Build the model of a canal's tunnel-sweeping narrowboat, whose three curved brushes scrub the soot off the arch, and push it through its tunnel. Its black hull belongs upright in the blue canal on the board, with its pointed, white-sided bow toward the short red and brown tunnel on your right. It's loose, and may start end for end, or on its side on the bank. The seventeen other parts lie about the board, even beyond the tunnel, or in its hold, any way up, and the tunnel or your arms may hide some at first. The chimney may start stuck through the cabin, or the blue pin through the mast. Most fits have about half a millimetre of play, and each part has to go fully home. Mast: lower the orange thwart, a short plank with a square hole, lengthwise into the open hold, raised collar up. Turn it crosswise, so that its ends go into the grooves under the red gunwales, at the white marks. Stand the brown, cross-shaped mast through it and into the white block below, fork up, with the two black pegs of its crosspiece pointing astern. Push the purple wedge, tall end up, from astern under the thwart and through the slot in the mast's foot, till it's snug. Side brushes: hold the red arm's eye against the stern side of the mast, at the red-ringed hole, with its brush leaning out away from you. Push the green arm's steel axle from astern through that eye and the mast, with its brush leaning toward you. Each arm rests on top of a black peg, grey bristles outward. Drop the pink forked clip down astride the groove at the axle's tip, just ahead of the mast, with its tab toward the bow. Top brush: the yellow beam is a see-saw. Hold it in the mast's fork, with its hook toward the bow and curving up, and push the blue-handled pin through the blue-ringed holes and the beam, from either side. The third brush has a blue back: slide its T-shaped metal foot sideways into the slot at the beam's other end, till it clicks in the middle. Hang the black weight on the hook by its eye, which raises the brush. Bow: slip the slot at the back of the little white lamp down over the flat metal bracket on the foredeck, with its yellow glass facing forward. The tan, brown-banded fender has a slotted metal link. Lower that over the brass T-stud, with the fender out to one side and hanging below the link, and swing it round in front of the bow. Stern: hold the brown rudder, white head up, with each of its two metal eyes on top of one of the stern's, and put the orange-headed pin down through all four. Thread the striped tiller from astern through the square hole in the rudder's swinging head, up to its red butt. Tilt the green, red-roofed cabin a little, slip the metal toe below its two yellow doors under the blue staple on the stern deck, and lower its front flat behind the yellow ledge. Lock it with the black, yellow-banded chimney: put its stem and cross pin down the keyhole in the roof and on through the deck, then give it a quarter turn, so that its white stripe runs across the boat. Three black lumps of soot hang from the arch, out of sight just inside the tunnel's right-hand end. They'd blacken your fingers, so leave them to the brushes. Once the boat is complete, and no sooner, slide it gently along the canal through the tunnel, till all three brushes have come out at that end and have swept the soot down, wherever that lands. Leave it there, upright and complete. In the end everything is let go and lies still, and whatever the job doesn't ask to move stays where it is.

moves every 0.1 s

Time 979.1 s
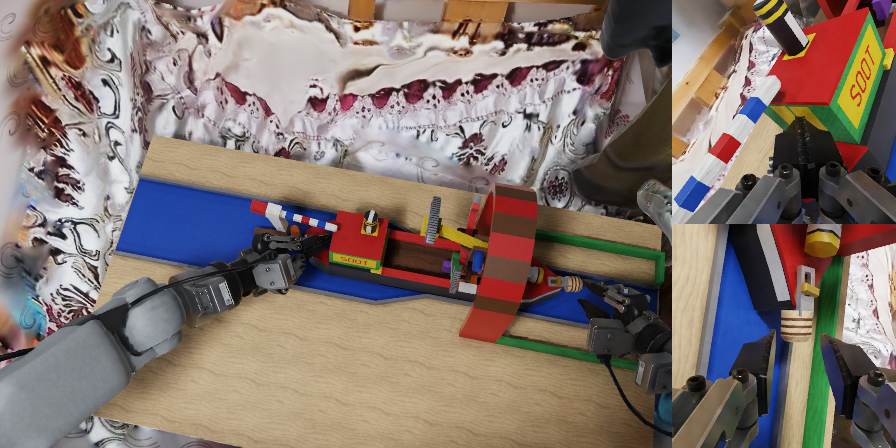C566 R593776345470567568504430571031e657679226 L504773366576537554532551420000e393707263

R497508507500501499500
R498507507
R497506505
R500504504
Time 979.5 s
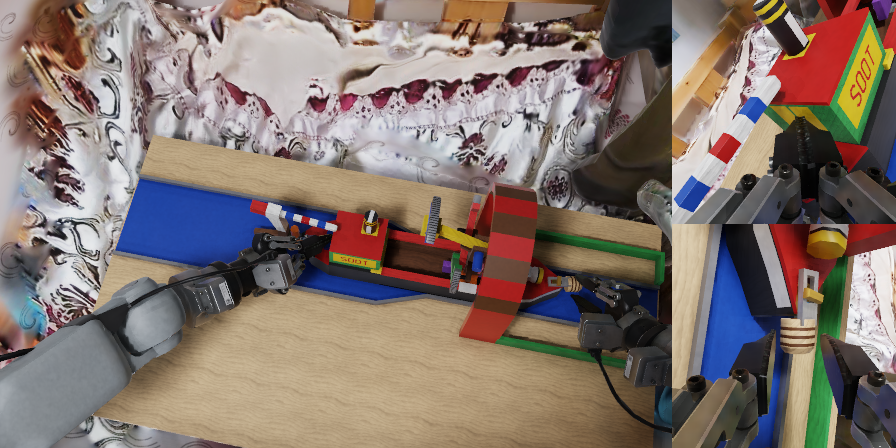C566 R592778348471567568504430571031e657680230 L504773366576537554532551420000e393707263

R500504503
R499504504
R499504504
R500504504
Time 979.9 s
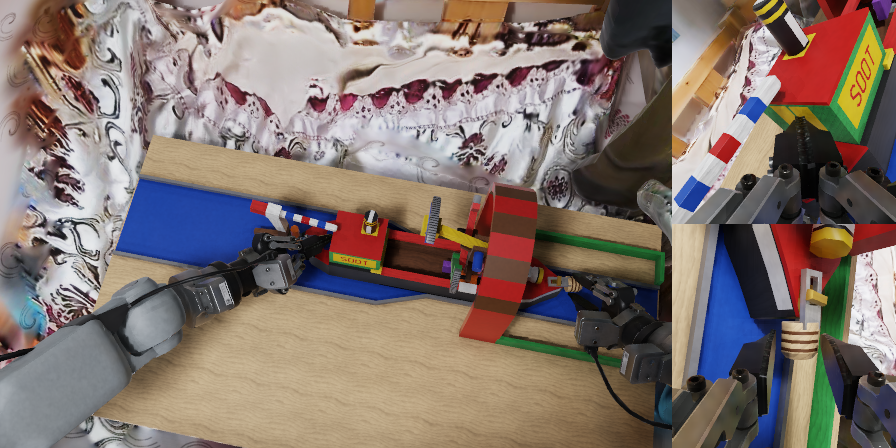C566 R592780349471567568504430571031e657680232 L504773366576537554532551420000e393707263

R500502503500501500469
R500501501500501500469
R500500500500500500479
R500500500500500500479
R500500500500500500479
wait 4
R501500499500502500490
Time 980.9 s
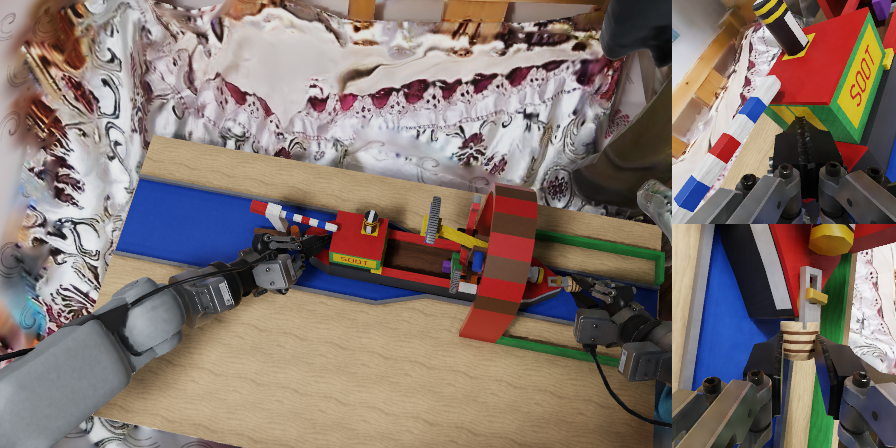C566 R592780350471567569505430571021e657681233 L504773366576537554532551420000e393707263

R502500498500505500490
R504500497500509499490
R505500496500511499490
R504500496500510499490
